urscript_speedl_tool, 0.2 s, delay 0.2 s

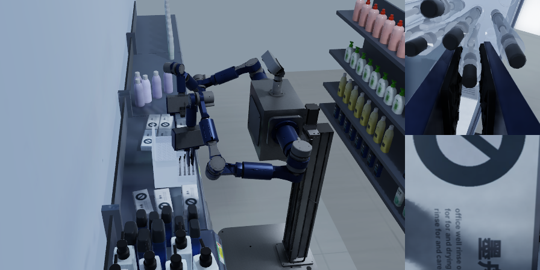R -98 1140 1725, 3 97 -26, -100 0 -10, 66. L -54 1099 1396, -4 100 -5, 93 5 35, 9. Camera 1227, 0 56 83, 100 0 0

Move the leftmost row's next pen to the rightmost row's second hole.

speedl(in_tool([0.000, 0.000, 0.000, 0.00, 0.00, 0.00]), a=5) # right
rq_move(18) # right
speedl(in_tool([-0.003, 0.001, -0.135, 0.00, 0.00, 0.00]), a=5) # left
rq_move(245) # left
